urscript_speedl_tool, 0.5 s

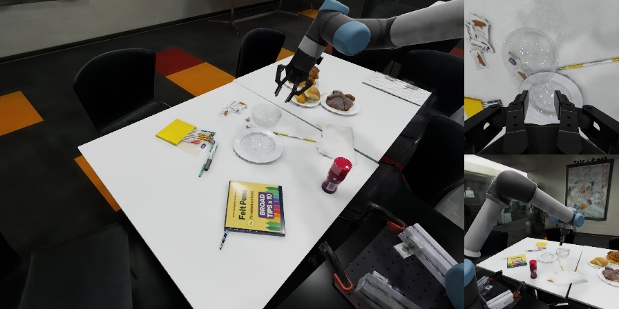R 213 444 748, -33 94 -9, 83 24 -50, 34. Camera 605, 5 71 70, 100 -7 0

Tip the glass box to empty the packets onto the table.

halt
